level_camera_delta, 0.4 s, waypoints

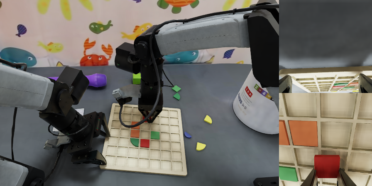R 63 495 401, 6 99 -13, 7 13 99, 24. L -64 500 291, 53 85 2, 2 -4 100, 80. Camera 521, 5 70 71, 100 -6 0

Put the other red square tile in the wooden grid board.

R500502502500500499495 L483519485498502512501
